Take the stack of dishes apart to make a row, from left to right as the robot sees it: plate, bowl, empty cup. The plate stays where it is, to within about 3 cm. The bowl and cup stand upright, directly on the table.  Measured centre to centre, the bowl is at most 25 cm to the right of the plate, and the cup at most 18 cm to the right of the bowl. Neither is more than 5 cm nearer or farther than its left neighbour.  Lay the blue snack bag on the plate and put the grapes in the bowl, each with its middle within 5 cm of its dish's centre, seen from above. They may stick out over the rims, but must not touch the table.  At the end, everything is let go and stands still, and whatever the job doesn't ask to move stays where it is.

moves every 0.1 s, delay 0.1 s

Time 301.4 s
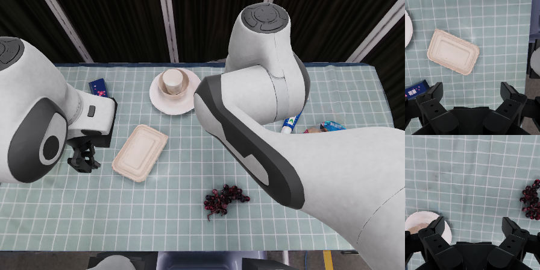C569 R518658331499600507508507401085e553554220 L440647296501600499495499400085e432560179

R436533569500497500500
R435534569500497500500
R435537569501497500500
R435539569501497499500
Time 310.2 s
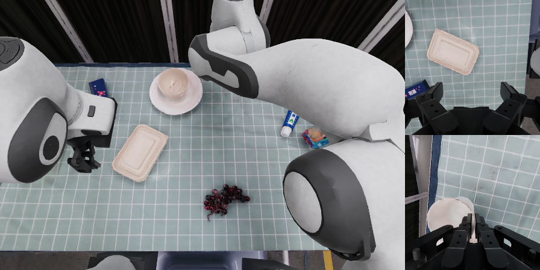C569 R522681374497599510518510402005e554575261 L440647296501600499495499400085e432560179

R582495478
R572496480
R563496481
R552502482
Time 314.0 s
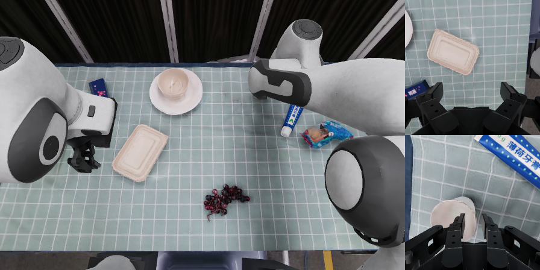C569 R560698368498599512518512402026e565574260 L440647296501600499495499400085e432560179

R481455493500498500500
R464462491500497500500
R451474490499497501500
R438489490499496501509
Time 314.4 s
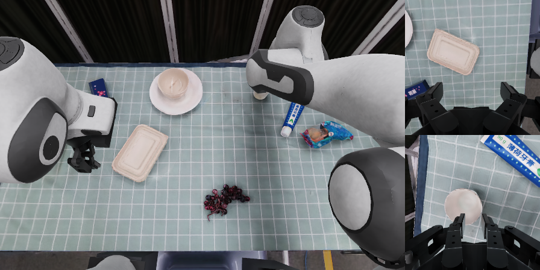C569 R551686367498599513521513403026e562570256 L440647296501600499495499400085e432560179

R433499491499496501509
R426504493499496501508
R422505495499496501500
R419504498500495501500
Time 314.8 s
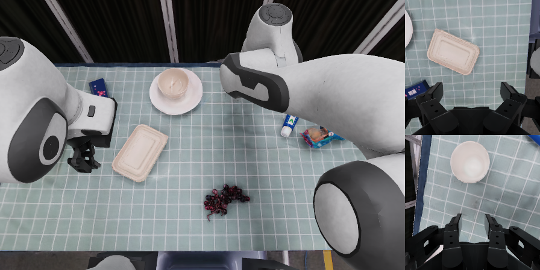C569 R531685365497599513524513404035e556569255 L440647296501600499495499400085e432560179

R418505501500495501500
R417505506500495501500
R417506509500495501500
R418510511500496501500
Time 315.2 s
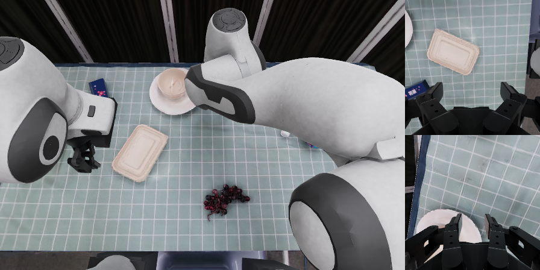C569 R503684362496599515530515406035e547571256 L440647296501600499495499400085e432560179

R420514512499496501500
R435521512499497501500
R449527513498497501500
R470527514
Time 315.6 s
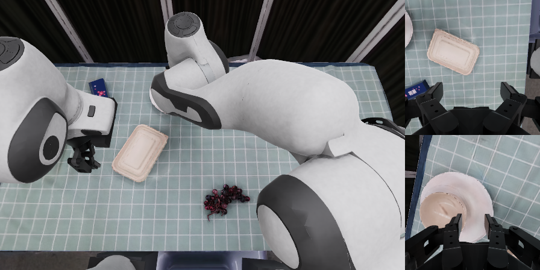C569 R483688361495599516534516407035e541576259 L440647296501600499495499400085e432560179

R485526514
R494518514
R497511512
R497506511
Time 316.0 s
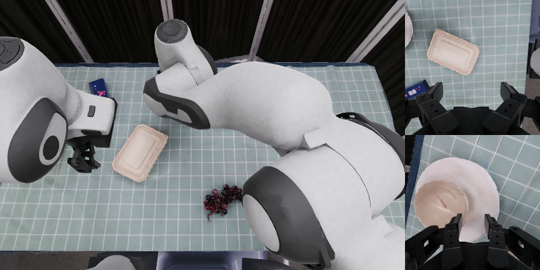C569 R481693362495599514535515407035e539579262 L440647296501600499495499400085e432560179

R497504510
R498504510
R498505509
R498505508
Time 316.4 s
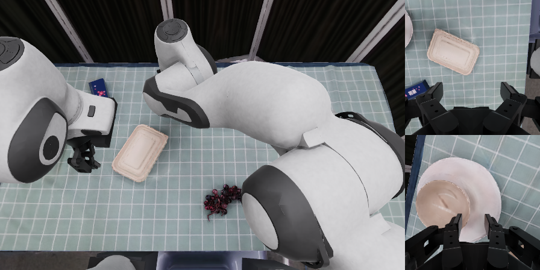C569 R480692363495599515534515407035e538581263 L440647296501600499495499400085e432560179

R499505506
R499504504
R499502501
hold
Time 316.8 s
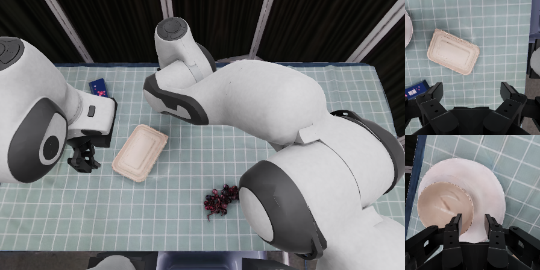C569 R480694365495599514534515407035e538582264 L440647296501600499495499400085e432560179

R499498498
R499497497
R500497498
R501498498
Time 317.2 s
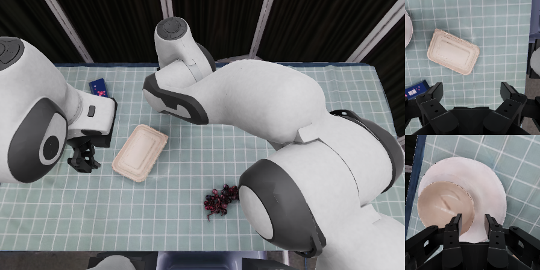C569 R480694365495599514534515407035e538582264 L440647296501600499495499400085e432560179

R501498498
R502498498
R501498498
R501498498
R501498498
R501498498
R501498498
R501499498
R501500498
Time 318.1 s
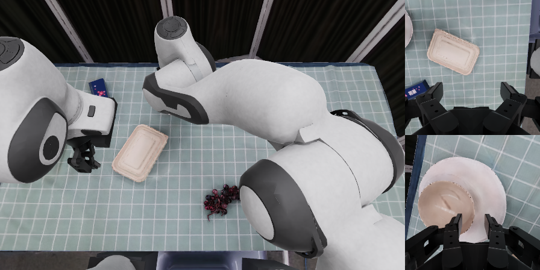C569 R480693365495599514534515407035e538582264 L440647296501600499495499400085e432560179

R501501498
R501501498
R501501498
R500509500
R499516503
R498524506
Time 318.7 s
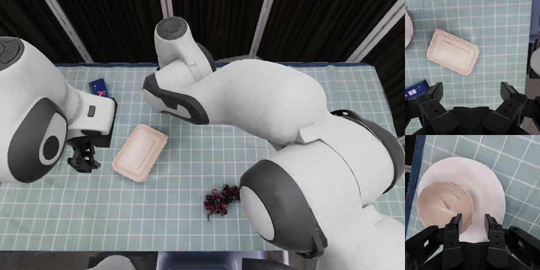C569 R480694364495599513534514407035e538583265 L440647296501600499495499400085e432560179

R496531510
R495535512
R495535514
R495529515
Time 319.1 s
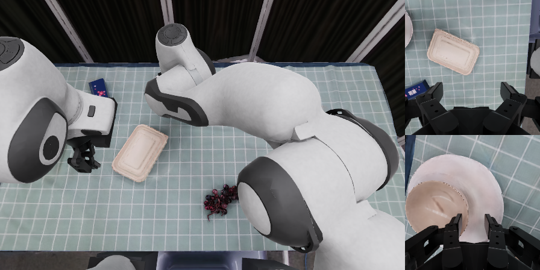C569 R480701363496599512535512407035e538585266 L440647296501600499495499400085e432560179

R495523516503500501500
R494515516503501501465
R494509516503501501465
R494507516503501501467
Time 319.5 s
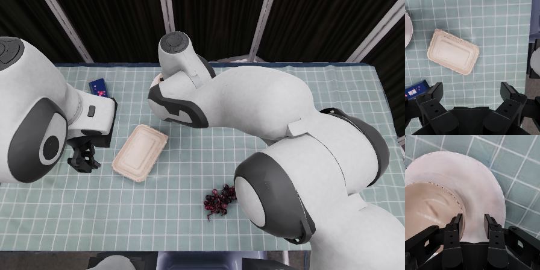C569 R481705364495599512535513407012e538587268 L440647296501600499495499400085e432560179

R494506515503501501482
R495508513502501500495
R496512509
R496510510
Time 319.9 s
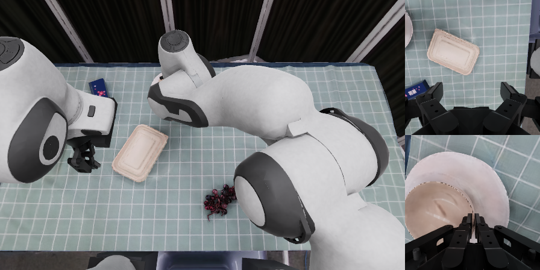C569 R480704365495599513535514407004e537587268 L440647296501600499495499400085e432560179

R496510509
R497510507
R498510505
R498510503
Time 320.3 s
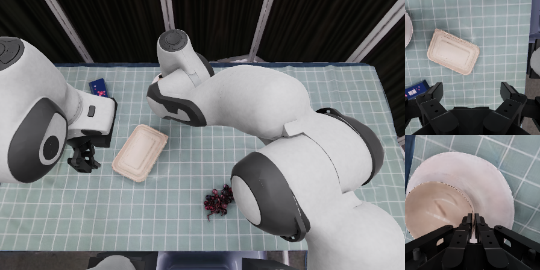C569 R479704367495599514535515408004e537588268 L440647296501600499495499400085e432560179

R499500501
R499490501
R500479500
R500467500
R500468499
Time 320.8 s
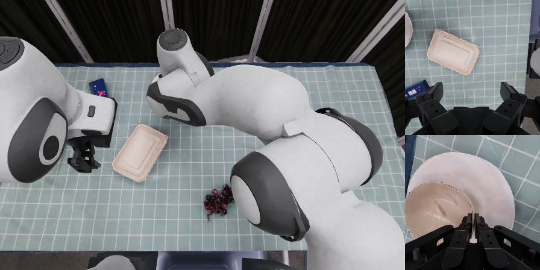C569 R479703367495599514535515408004e537588268 L440647296501600499495499400085e432560179

R500472497
R499479495
R499485494
R499488493
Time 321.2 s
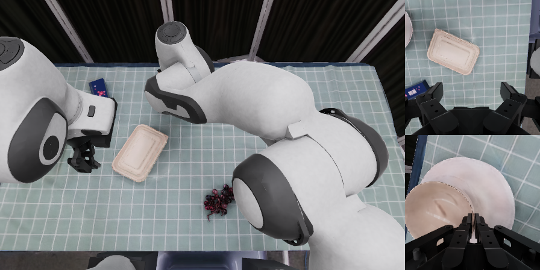C569 R480699368496599515535516408004e537586267 L440647296501600499495499400085e432560179

R498489494
R499491494
R500494495
R501498496
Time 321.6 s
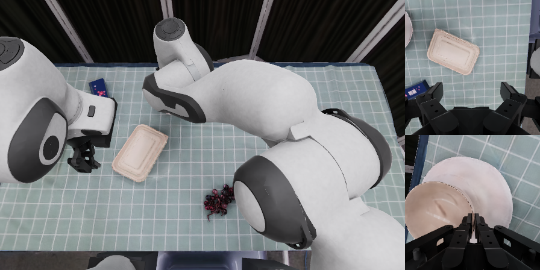C569 R479696368495599514534515407004e537585266 L440647296501600499495499400085e432560179

R502501497
R502503498
R501502499
hold
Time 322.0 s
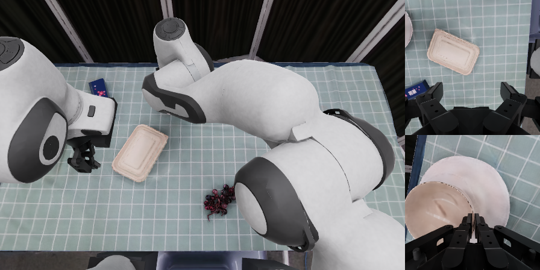C569 R479696366496599513534514407004e537585266 L440647296501600499495499400085e432560179

hold
R500499502
R500499502
R500500502
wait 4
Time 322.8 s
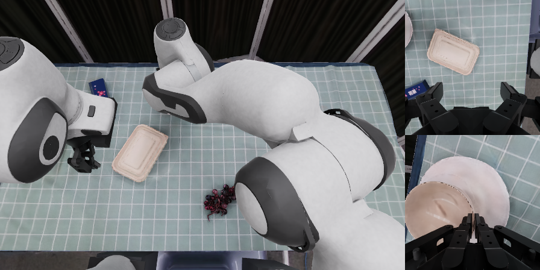C569 R479696367495599514534515407004e538584266 L440647296501600499495499400085e432560179

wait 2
R510500499
R519500499
R540498497
R556496494
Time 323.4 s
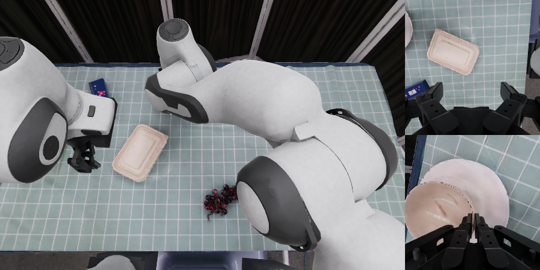C569 R483697367495599514534515407004e540583265 L440647296501600499495499400085e432560179

R571494491
R579492488
R573491487
R564492486
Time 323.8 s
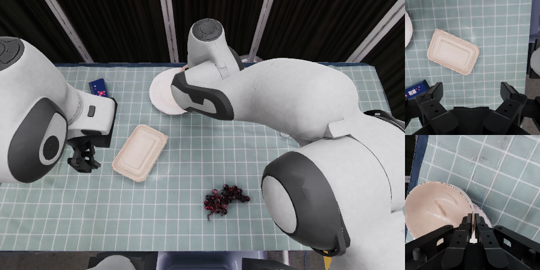C569 R509696366495599514534515407004e548577262 L440647296501600499495499400085e432560179

R549493487
R538495488
R531500490
R529505492
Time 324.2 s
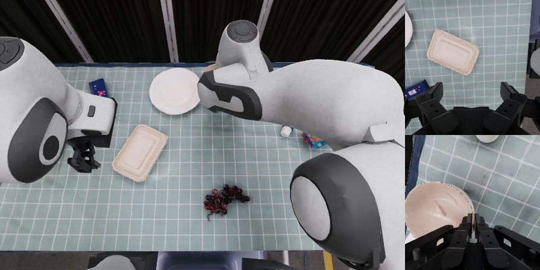C569 R523696364495599514534515407004e554573259 L440647296501600499495499400085e432560179

R522513494
R517520496
R508522497
R502524500
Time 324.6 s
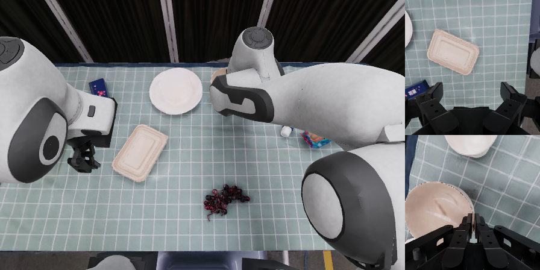C569 R529699361495599514534515407004e556573259 L440647296501600499495499400085e432560179

R498523503
R498522505
R498516507
R499511507
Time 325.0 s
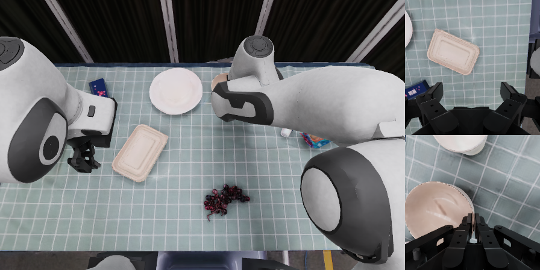C569 R529704360494599514533515407004e557574261 L440647296501600499495499400085e432560179

R499507508
R500505508
R500505508
R500505508
R499505508
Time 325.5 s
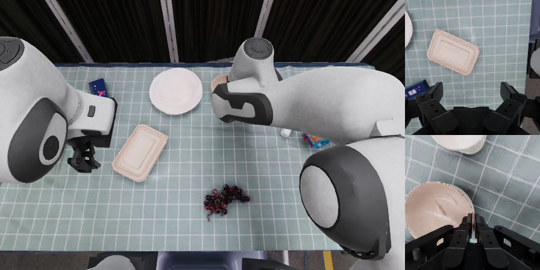C569 R529705360494599514533515407004e557575261 L440647296501600499495499400085e432560179

R498504507
R498503507
R498502505
R500502502
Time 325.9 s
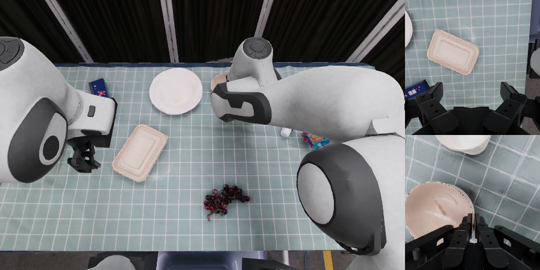C569 R528706362494599514534515407004e556576262 L440647296501600499495499400085e432560179

hold
R501501498
R501501498
R501501498
R501501498500500500522
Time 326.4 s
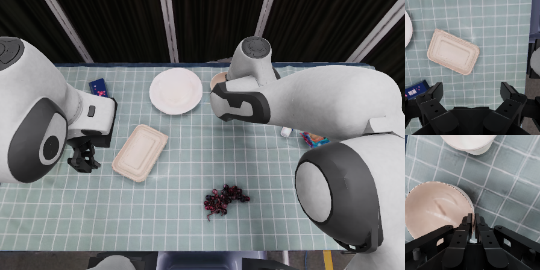C569 R528706363495599515535516408004e556577263 L440647296501600499495499400085e432560179

R501500498500500500522
R501500498500500500521
R501499498500501500510
R501486497
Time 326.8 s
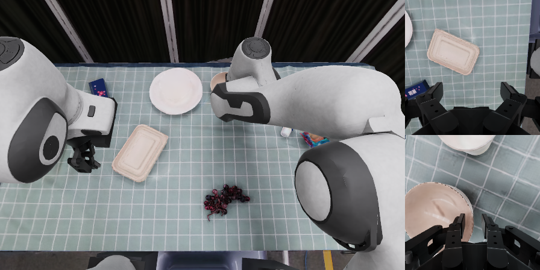C569 R529707362495599514535515408026e556577263 L440647296501600499495499400085e432560179

R501474496
R511460490499500500500
R521448484498500500500
R536453477497499500500
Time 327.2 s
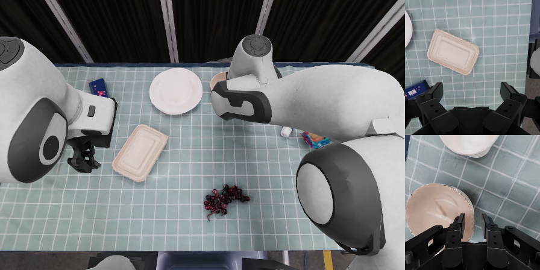C569 R532699363497599514535514407026e558573259 L440647296501600499495499400085e432560179

R546463470496498501500
R557478463496498501540
R562489459496498501540
R568494457495498501540
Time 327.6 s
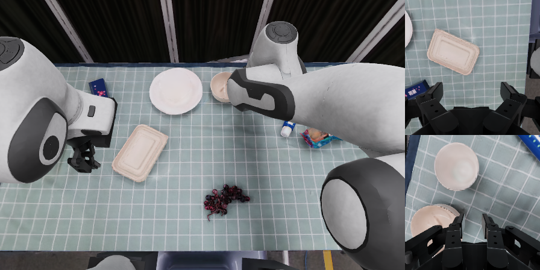C569 R548693358498599511536511407039e562569254 L440647296501600499495499400085e432560179

R572495456495498501540
R575493456496498501533
R577491456496498501521
R576490456496498501509
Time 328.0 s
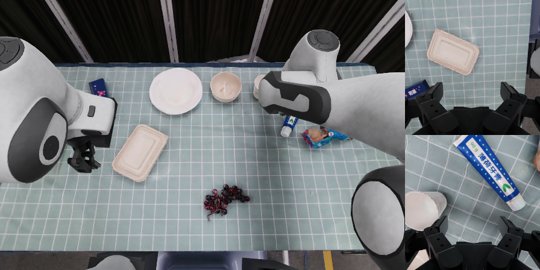C569 R576695348500600506537506407084e569565248 L440647296501600499495499400085e432560179

R575490456496498501500
R572491458496497501500
R569492459496497501500
R556495465497498501500
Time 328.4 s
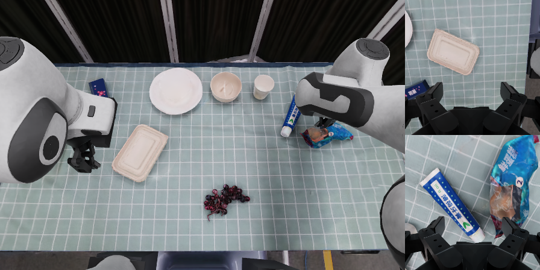C569 R601694338501600501539501408084e574564245 L440647296501600499495499400085e432560179

R544497470498498502500
R525499478
R511502484
R499501489
